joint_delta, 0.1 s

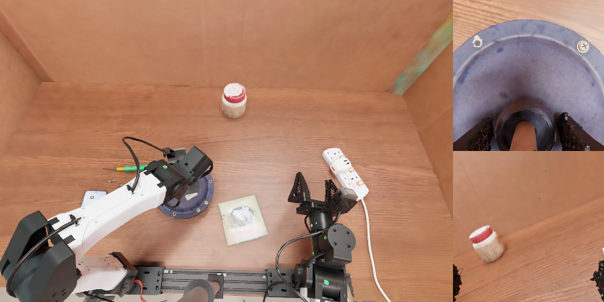R joints -6 1 2 -4 -8 22, 245 -266 201, 100 -2 -2, -3 -93 -37, 97. L joints -39 83 55 -48 -21 -50, 268 110 108, 40 12 -91, 23 -97 -3, 47. Camera -14 -22 825, 48 0 -88, 2 -100 1

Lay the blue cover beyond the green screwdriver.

L499487578415501499455
